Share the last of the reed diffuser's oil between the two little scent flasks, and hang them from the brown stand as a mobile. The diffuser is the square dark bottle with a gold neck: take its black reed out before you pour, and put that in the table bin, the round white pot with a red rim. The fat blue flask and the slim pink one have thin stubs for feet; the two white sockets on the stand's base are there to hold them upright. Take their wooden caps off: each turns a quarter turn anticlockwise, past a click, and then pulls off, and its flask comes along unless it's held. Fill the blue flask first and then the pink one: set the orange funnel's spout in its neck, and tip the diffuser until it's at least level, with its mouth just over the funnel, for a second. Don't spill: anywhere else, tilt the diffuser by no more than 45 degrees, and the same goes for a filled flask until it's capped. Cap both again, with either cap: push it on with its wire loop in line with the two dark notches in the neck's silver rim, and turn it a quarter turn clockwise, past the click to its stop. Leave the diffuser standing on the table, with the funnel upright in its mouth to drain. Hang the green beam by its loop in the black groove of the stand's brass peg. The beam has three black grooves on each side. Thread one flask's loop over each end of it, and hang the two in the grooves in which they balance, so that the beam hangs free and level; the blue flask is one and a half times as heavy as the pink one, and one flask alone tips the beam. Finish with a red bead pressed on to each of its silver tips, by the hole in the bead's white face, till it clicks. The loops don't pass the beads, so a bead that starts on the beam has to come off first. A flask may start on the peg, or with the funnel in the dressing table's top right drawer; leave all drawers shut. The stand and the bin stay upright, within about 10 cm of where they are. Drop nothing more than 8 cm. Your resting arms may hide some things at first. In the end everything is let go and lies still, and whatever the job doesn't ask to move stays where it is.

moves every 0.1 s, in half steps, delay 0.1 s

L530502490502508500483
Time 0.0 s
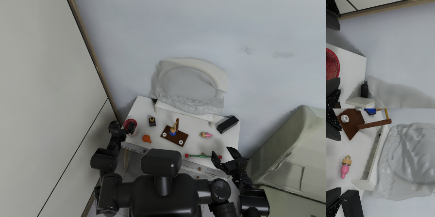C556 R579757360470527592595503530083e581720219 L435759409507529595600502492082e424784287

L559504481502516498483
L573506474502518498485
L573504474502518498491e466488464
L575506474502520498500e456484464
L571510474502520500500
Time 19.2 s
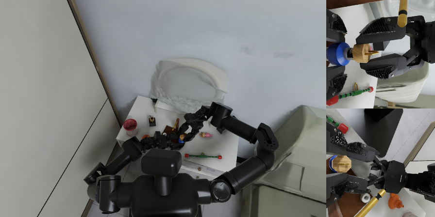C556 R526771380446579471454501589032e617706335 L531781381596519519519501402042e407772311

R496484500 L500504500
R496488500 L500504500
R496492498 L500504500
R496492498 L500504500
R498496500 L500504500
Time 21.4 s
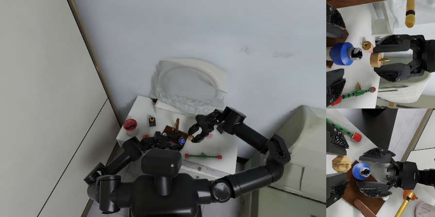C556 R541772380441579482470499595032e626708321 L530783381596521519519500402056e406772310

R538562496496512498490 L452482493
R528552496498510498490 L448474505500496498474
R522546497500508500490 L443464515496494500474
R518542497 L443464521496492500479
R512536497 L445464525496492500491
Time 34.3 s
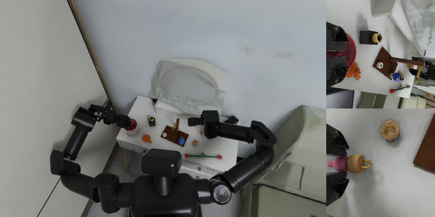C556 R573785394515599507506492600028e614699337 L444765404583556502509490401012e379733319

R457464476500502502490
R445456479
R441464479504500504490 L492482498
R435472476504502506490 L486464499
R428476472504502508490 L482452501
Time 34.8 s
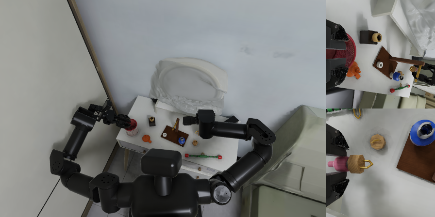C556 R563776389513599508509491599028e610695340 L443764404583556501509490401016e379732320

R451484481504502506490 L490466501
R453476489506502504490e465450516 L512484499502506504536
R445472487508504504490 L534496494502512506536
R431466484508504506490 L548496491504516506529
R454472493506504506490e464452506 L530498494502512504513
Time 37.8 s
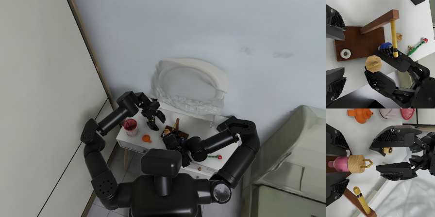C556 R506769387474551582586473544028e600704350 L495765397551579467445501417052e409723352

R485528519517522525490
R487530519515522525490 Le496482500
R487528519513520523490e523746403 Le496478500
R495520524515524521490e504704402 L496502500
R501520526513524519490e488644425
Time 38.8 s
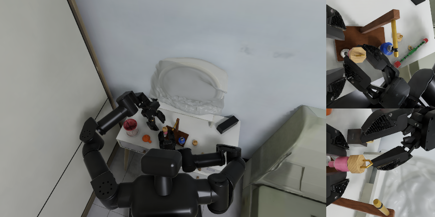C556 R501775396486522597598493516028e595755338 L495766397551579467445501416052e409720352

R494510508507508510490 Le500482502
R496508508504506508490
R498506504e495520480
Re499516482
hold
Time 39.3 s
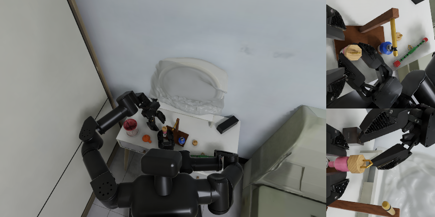C556 R500776397489517598599498511028e592762332 L495766397551579466445500417052e408718352

hold
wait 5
R500504498498500502490
R500510496496500504490
R500512496494500504490
R500514498e496526466
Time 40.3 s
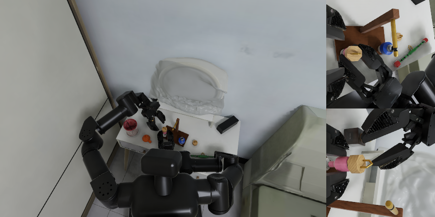C556 R499777397489518598599500511028e592764330 L495766397551579466445501417052e408718352

R500514500e496532460
R504516498
R504512502
R502514502
R502514502e494522468
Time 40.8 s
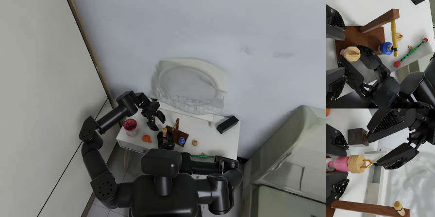C556 R499779397489519598599501511028e592768325 L495766397551579466445501417052e408718352

R502516500e494526462
R504520498
R502514500
R500510500
R500506500e495508488
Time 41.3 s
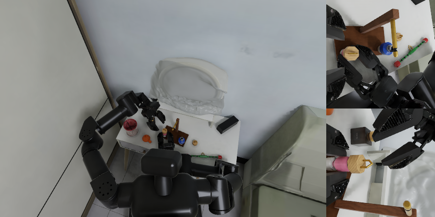C556 R499782397489519597599501511028e592771320 L495766397551579466445501417052e408718352

Re495508488
R502504500
R502504500
R502504498
R502504498
hold
L510514495500498500500
L518528491498496500500
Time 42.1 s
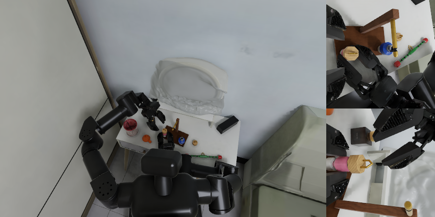C556 R499782397489519598599501511028e591772318 L496766397552579467445501416052e408718352

L515526487
Re493514476 L513524487
Re490518472 L515520489
L513522489500500502500
L510516491
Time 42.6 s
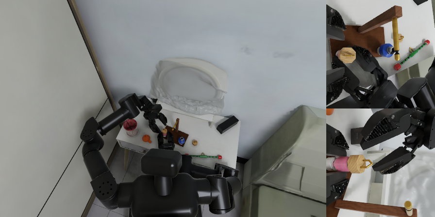C556 R499782397489519598599501511028e590774315 L499771396552579467447500415052e409720352

L510512491
Re493510486 L510512491
Re491510484 L510514491
L508514492
L508514492
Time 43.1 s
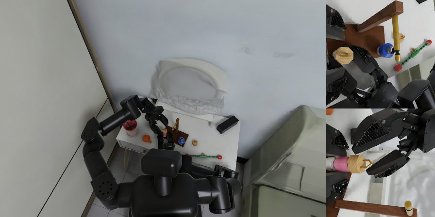C556 R499782397489519598599501511028e590775313 L501774395552579468447500415052e409721352

L506510494
L504506496500500500460
L504502496500500500460
L502502496500500500460
L502502500500500500470
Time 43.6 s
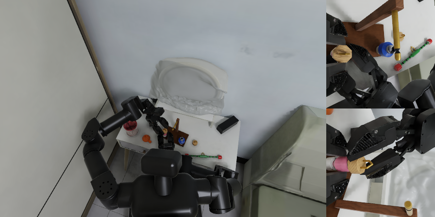C556 R500782397489519598599501511028e590775313 L501775394552579468447500415031e409722352

L502502500500500500470
L502502500500500500470
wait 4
L502502500500484500490
L502502502500466500490
L502502502500460500490
L502502502500460500490
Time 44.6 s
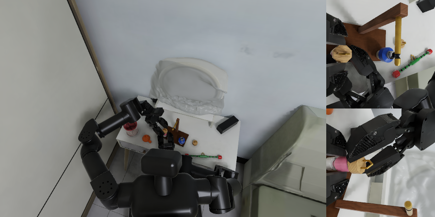C556 R500782397489519598599501511028e590775313 L502775394556579475460500408031e405722350

L502502502502460500490
L502502502502460500490
L502502502500462500490
Re494506492 L502502502500462500490
Re493506490 L502502502502460500490
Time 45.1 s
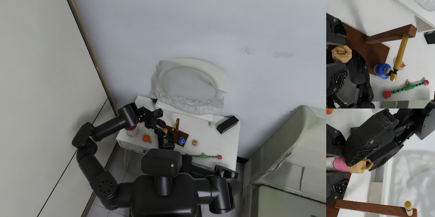C556 R500782397489519598599501511028e590775313 L502775395562579497495499400031e400724346

L500502502502460500490
L500502502500462500490e516552497
R496500498 L500502502500460500490e526558501
R496500498 L500502502500460500490
R496500498 L500502502500460500490
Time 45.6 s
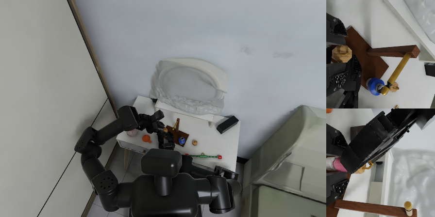C556 R500782397489519598599501511028e589776312 L502775395558579519531500405031e402733345

R496500498 L500502502498460498490
R496500498 L500502502498458498490e510520495
R496500498 L498502504498456498490e482490495
R496500498 L498504502498454500490
R496500496 L498504502498458500490
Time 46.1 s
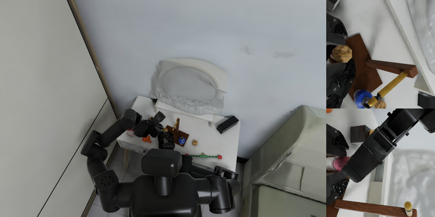C556 R500782397490519598599501510028e589776312 L502775396548579538562500422031e407742344

R496500496 L498504502500460500490
R496502498 L498504502500460500490
R496502498 L498504502500460500490
R496500496 L498492504500476500490e498486506
R496500496 L500484502500494500490e489464511
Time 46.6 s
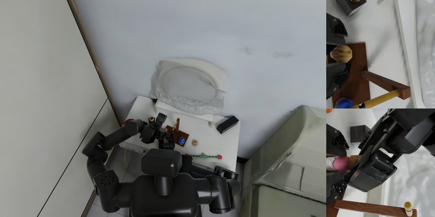C556 R500782397490519598599501510028e589776312 L501775396533579552585499447031e407744343

R496500496 L498484502
R496500498 L498480504
R496500498 L498482504
L500480502e488464509
L500482502e486460509
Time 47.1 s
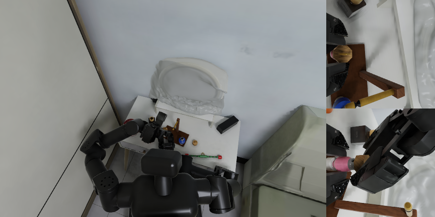C556 R500782397489519598599501511028e589776312 L501772396532579552586499448031e406739345

L498482502
L502486498
L502490498
L502494498e494480502
Le494480502
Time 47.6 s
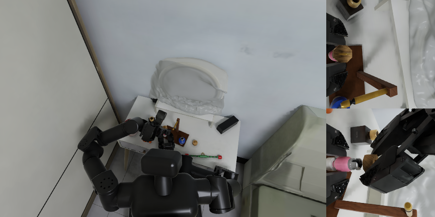C556 R500782397489519598599501511028e589776312 L501769397532579552586500449031e404734346

hold
hold
hold
hold
hold
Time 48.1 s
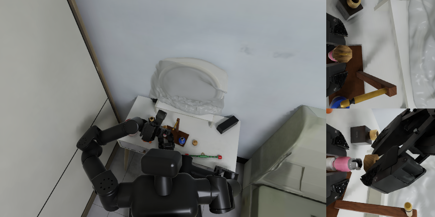C556 R500782397489519598599501511028e589776312 L501768397531579553586500449031e403731346

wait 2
R498500498500500500516 L479500521500508500490
R498500498500500500516 L456498543500516500490
R498500498500500500514 L435494564502516502490
R502494506502502502507 L458492542502510502490
R504492506 L460494538502510500490
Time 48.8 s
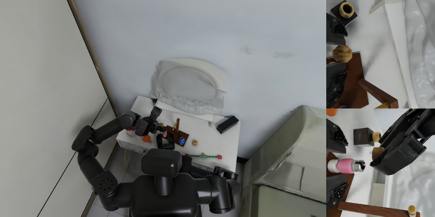C556 R499784396489520597599501511042e589776311 L494768403537579548579500439031e399728345

R504492506 L456496543502518500490
R504490506 L437496562502516502490
R504490506 L460494540502510500490
R506488494 L460494540502510500490
R507486482 L454496545500518500490
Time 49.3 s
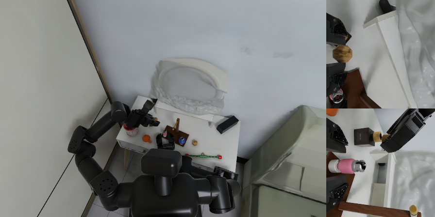C556 R499784396489520597599501511042e589776311 L485768412543579544571500430031e396726343

R507484474 L437496560502516502490
R505486484 L458494540502508502490
R505486484 L460500536502510502490
R509484479 L456504543500518500490e486466493
R506484472 L435504558502518502490e486464493
